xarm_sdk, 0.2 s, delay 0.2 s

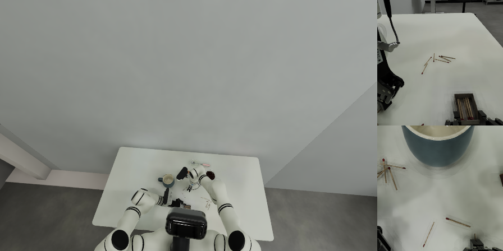R 386 -69 7, 3 6 -100, 84 -54 -1, 1. L 251 -17 16, -6 -78 -62, -100 8 1, 31. Camera -43 -13 1319, 62 -3 -79, -1 -100 3
right.set_servo_cartesian([385.7, -68.8, 7.2, -179.6, -3.9, 57.1])
right.set_gripper_position(13)
left.set_servo_cartesian([251.4, -17.0, 15.7, 179.5, -51.8, -94.1])
left.set_gripper_position(429)

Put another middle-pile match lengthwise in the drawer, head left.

right.set_servo_cartesian([385.8, -68.1, 24.0, -180.0, -4.0, 57.1])
right.set_gripper_position(1)
left.set_gripper_position(409)
